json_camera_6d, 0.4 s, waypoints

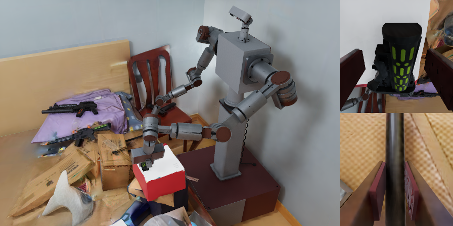R -199 172 2432, -41 86 30, -47 -49 74, 16. L -119 252 1541, -12 51 85, -95 17 -24, 59. Camera 1552, 0 -83 -56
{"right": {"position": [-0.199, 0.172, 2.432], "rotation": [-0.783, -0.161, -0.601, -0.467, -0.486, 0.739], "gripper": 0.016}, "left": {"position": [-0.119, 0.252, 1.541], "rotation": [0.271, 0.840, -0.469, -0.955, 0.172, -0.244], "gripper": 0.059}}

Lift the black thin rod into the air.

{"right": {"position": [-0.162, 0.080, 2.389], "rotation": [-0.783, -0.156, -0.603, -0.469, -0.489, 0.736], "gripper": 0.000}, "left": {"position": [-0.112, 0.189, 1.530], "rotation": [0.224, 0.848, -0.481, -0.968, 0.137, -0.209], "gripper": 0.056}}
